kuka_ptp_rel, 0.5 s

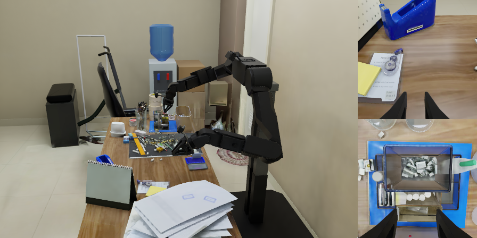R joints -40 61 56 -99 -72 -34 62, 447 -371 120, 33 1 -94, 0 -100 -1, 43. L joints -2 -34 -6 110 32 14 -42, 434 326 135, 86 -3 -50, -3 -100 1, 20. Camera 533 1733 824, -8 -94 -34, -100 9 0

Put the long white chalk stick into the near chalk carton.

R: PTP_REL {A1 -1.37, A2 -4.37, A3 1.61, A4 -5.30, A5 3.18, A6 -0.83, A7 0.51}
R: GRIP(44.2)
L: GRIP(19.9)
